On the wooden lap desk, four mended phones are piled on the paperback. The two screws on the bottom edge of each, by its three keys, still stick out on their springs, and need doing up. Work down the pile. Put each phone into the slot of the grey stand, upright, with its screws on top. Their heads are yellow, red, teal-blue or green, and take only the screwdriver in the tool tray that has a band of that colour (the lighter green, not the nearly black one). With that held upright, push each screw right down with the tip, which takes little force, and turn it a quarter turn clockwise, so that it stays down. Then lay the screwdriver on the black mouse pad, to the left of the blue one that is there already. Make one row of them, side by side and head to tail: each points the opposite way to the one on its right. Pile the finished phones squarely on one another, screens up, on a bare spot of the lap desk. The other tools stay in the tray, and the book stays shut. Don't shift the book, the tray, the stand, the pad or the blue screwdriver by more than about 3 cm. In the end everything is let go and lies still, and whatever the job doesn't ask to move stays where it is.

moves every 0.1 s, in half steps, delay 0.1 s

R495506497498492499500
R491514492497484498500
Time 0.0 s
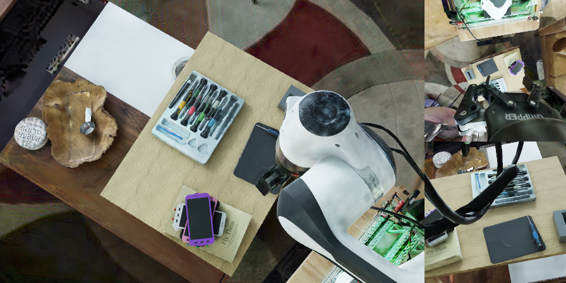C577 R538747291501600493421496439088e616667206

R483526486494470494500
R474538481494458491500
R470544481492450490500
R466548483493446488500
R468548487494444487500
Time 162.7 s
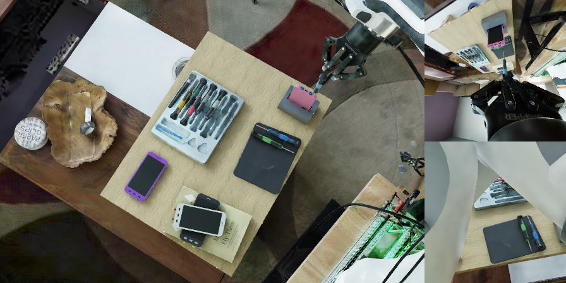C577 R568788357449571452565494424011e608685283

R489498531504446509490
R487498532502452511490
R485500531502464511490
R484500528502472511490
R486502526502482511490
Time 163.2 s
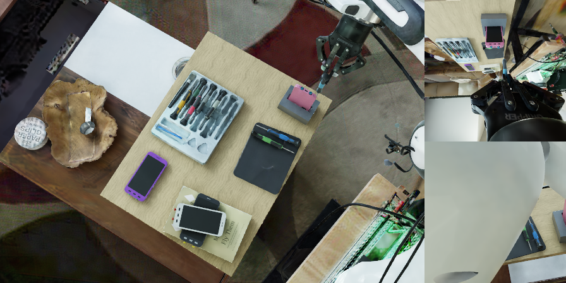C577 R569788357466571438584493446011e606693291

R484504525504490512490
R483502523504494512490
R483498520504496512490
R481496519502496511490
R481494519502496511490
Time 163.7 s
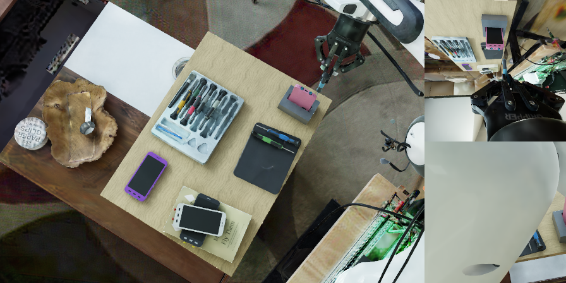C577 R570790358469571436586493450011e606696294

R481494519502496511490
R481494519504496512490
R483496515504498509490
R486496510503498507490
R492496505
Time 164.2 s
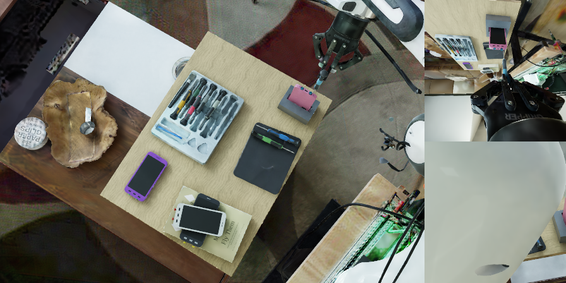C577 R568789360468571437587497452011e606697295

R494496501
hold
hold
hold
R499500497
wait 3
R501502498
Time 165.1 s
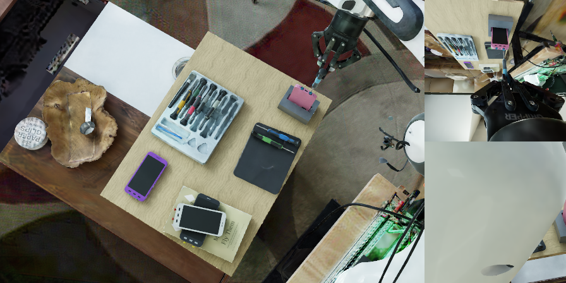C577 R567789361467570437588498452011e606697295

hold
R501502498
R499502497
R499502497
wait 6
R500502500
hold
hold
R502504501
R501504503
R501504503
R501506503
R501506503e511506502
R501508503e511508502
R501508503
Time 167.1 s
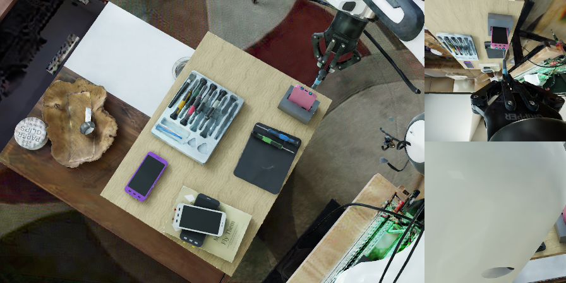C577 R567789360466570437588499452011e606697295

R503510502
R502512504
R502514504
R502512504
R504512505
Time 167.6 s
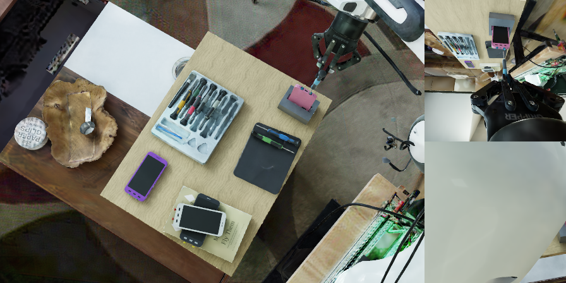C577 R567790360465569437587500451011e607697295

R504510505
R504510505
R504508505
R502504504
R502502504
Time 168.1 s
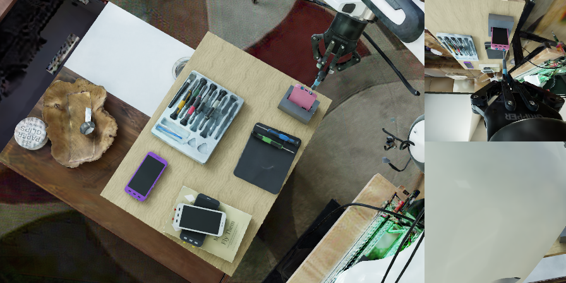C577 R567791360466570437588499452011e608698295

R501500506
R500498504
R500498504
hold
hold
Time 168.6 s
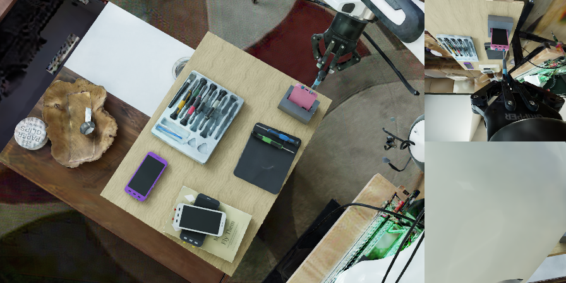C577 R568791360467570437588498452011e608698295

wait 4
R499494497
R499488497
R501484498
R504482498
R507482497
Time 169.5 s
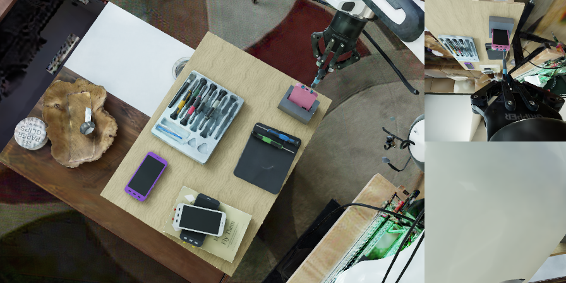C577 R567791361466571438587499451011e608698295

R508484495
R509486494
R507488493
R505490492
R506490490
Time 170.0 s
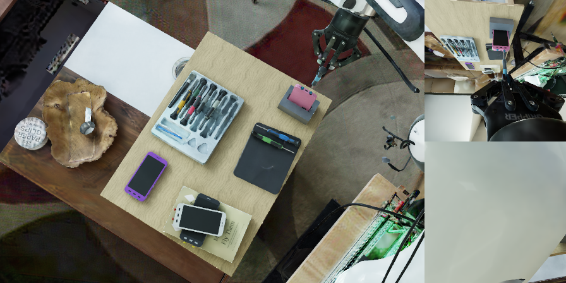C577 R568790362466571439587499451011e608698295

R506492490
R505494492
R503494495
R502496497
hold
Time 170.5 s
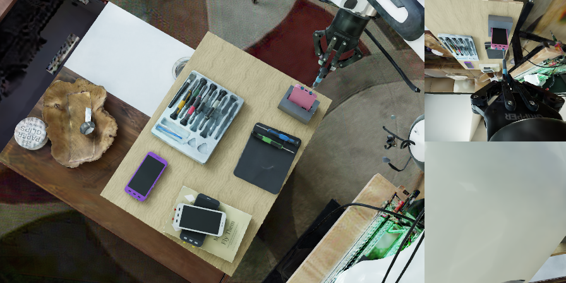C577 R568789361466570437588499452011e608698295

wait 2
R499500497
R496502495
R496502495
R496504495
R496504495
R496506495
R496506495
R496506495
R496506495
R496506495
R495506497
R497504498
R497502501
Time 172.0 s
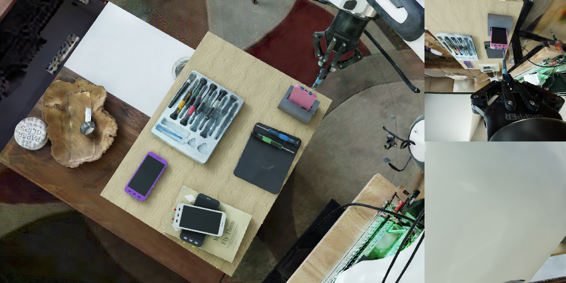C577 R568789360467570437588498452011e608698295

hold
R498502503
R498502503
hold
hold
hold
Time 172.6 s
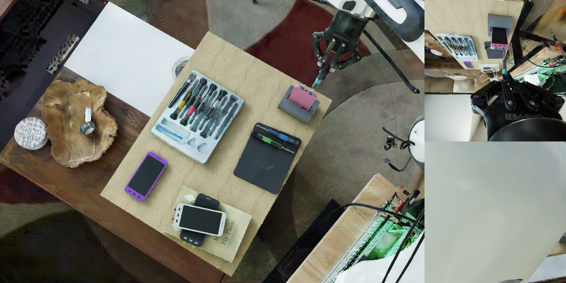C577 R568789360467570437588498452011e608698295

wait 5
R499500502
R499502502
hold
R499504502
R499504502
R499504502
R498506499
R498506499
R498506499e511510505
R499506502e511510505
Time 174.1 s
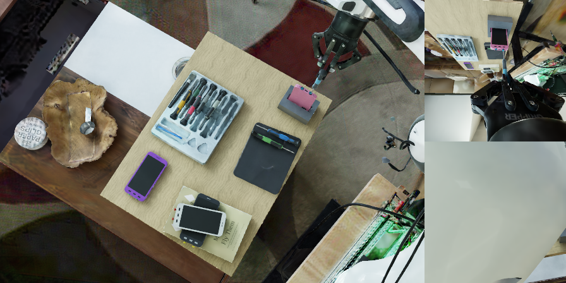C577 R568790360467571437588498452011e608698295

R499506502
R502506501
R502506501
R502506501
R503506502
R503506502
R503506502
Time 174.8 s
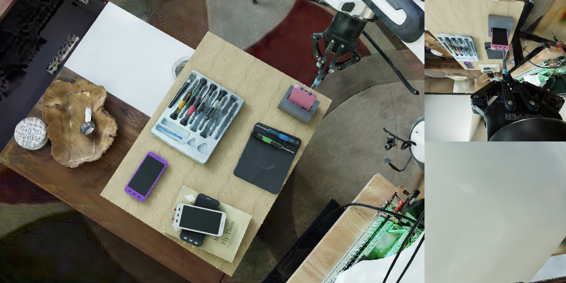C577 R567790360467570437588499452011e608698295

R501504503
hold
hold
hold
hold
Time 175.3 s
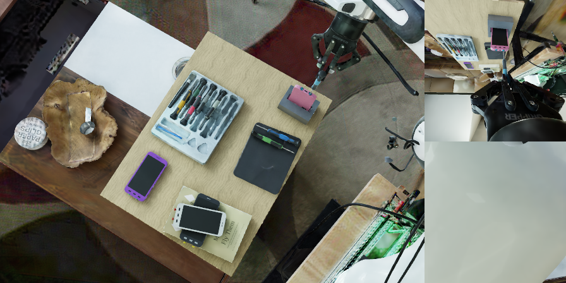C577 R568791360466570437588499452011e609699295

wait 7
R500502500
hold
R501504498
R501506498
R504508498
R504512498
R504510498498504499490
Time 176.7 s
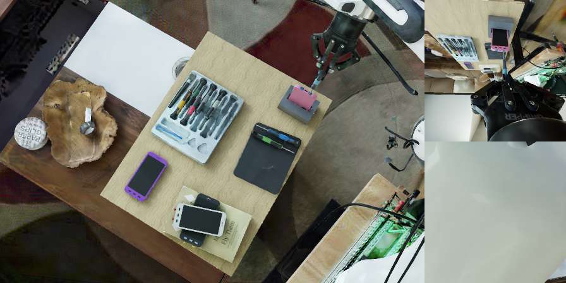C577 R568792361466570437588499452011e609699295

R506510499500508500490
R506508499500518500490
R506508499500526500490
R506508494502532501490
R504508490502536501490
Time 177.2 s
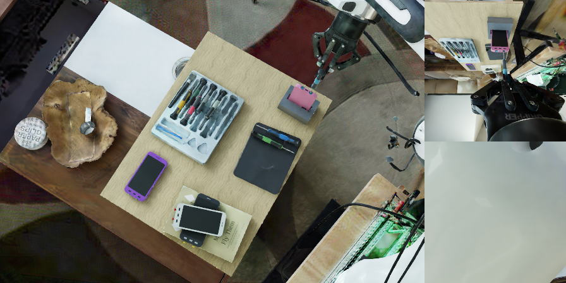C577 R568792362463570439584497446011e610699295

R501508487502538501490
R501508484502540501490
R500508481503540499490
R500508481503540499490
R500508478503540499490
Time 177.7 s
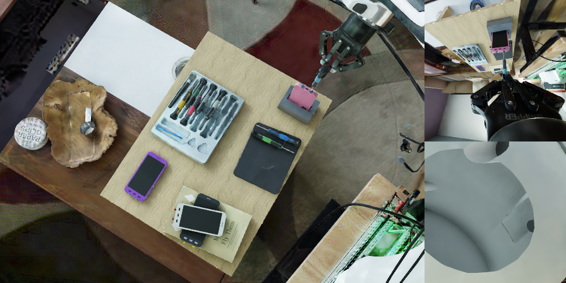C577 R568792362450569448571497429011e614694291

R500508478503540499490
R501508477503540499490
R502508478502540497490
R503508476502542497490
R503508476502542497490
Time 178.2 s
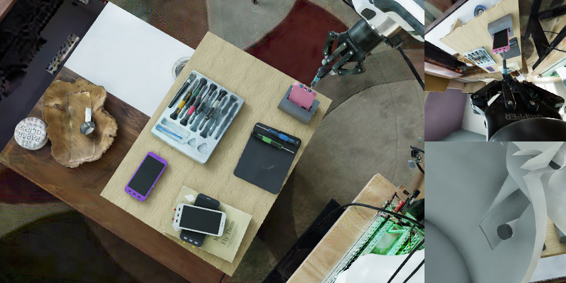C577 R568792362439569460554498416011e615688284

R505508474502542497490
R505510474502540497490
R506510475502540497490
R506510475500542496490
R507510474500542496490
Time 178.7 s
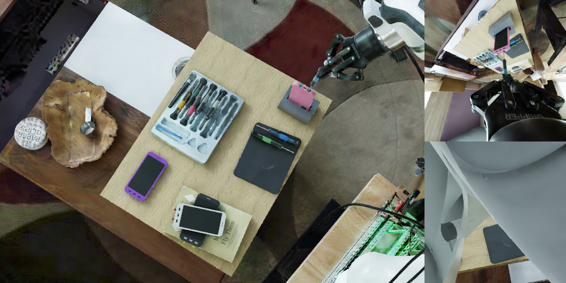C577 R568792362432569475533498406011e614681278

R508510472500542496490
R507510471500542496490
R507510471500542496490
R508510469500542496490
R509510470499540494490
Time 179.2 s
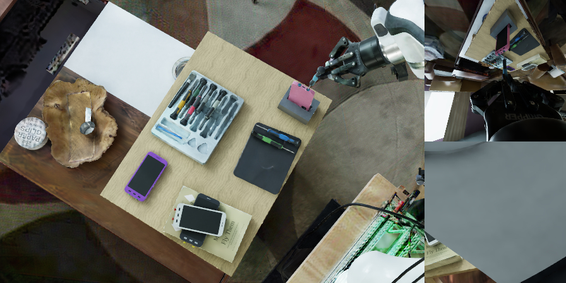C577 R567791362427568491511498401011e611676271

R511512469499540494490
R511512469499540494490
R512512467499542494490
R513512465498542492490
R515512465498542492490
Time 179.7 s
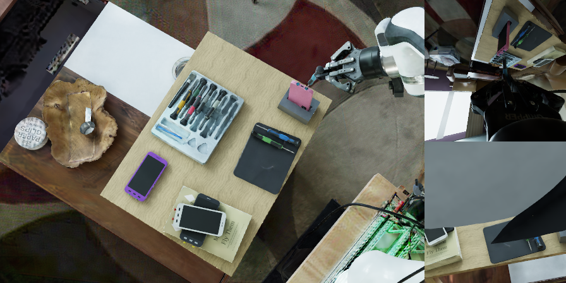C577 R566791362427568507489499401011e607671265

R515512465498542492490
R518512464497542493490
R518512464495540492490
R520514465495540492490
R520512465495542492490
